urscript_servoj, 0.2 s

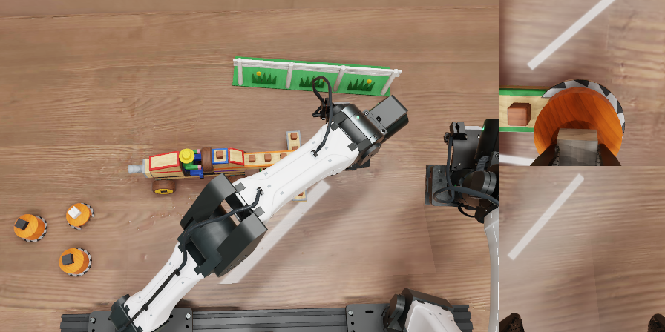R joints -17 66 57 -63 -3 -13, 237 -322 167, 34 -10 -93, -8 -99 8, 58. L joints -55 135 123 -68 -12 -57, 321 -140 89, 25 -4 -97, 4 -100 5, 17. Camera 20 38 903, 33 -1 -94, -2 -100 0
servoj([-0.3030, 1.1435, 0.9888, -1.0923, -0.0455, -0.2334]) # right
rq_move(96) # right
servoj([-0.9567, 2.3633, 2.1480, -1.1845, -0.2022, -0.9866]) # left
rq_move(208) # left

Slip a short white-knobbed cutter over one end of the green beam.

rq_move(98) # right
servoj([-0.9621, 2.3423, 2.1207, -1.1774, -0.2460, -0.9844]) # left
rq_move(255) # left
